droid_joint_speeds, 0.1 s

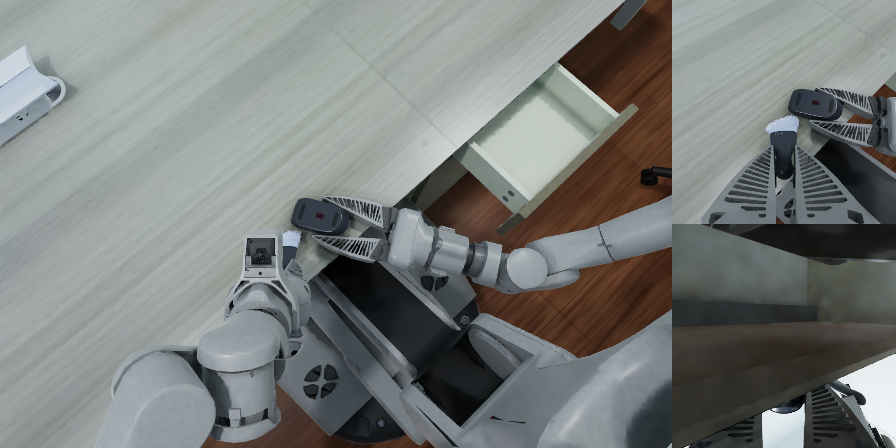R joints -96 -51 -61 -103 -169 -41 32, 379 -8 22, 84 54 7, -54 84 0, 58. L joints 44 77 42 -149 -134 59 57, 356 102 72, 33 -31 -89, -67 -74 0, 24. Camera 197 134 816, 20 -18 -96, -67 -74 0

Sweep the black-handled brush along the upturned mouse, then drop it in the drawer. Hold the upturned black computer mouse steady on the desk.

[0.00, -0.01, 0.00, -0.01, 0.00, 0.00, 0.00, 0.85, 0.03, -0.32, 0.23, 0.19, 0.23, 0.02, 0.09, 1.00]
